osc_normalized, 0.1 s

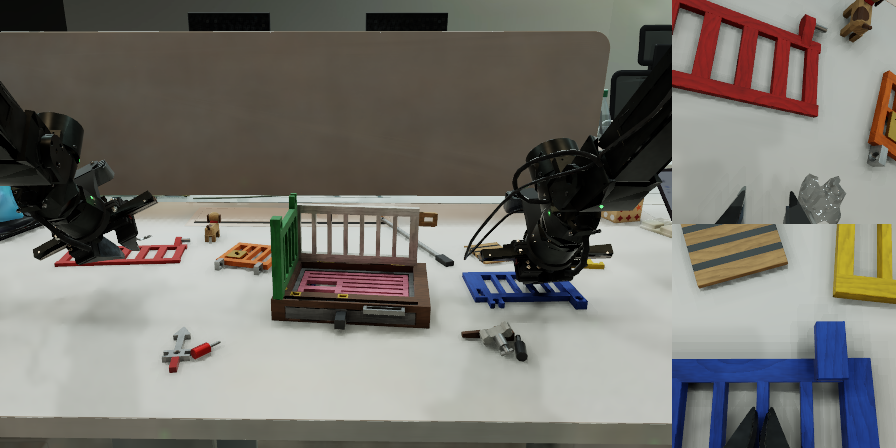R 501 -258 12, 65 -2 -76, 0 -100 2, 6. L 518 309 51, 67 -23 -70, 13 -90 42, 21. Camera -228 17 343, 95 0 -32, 0 -100 0

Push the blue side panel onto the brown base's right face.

[0.000, 0.000, 0.000, 0.000, 0.000, 0.000, 1.00, 0.030, 0.090, -0.012, 0.159, -0.099, 0.005, 0.53]
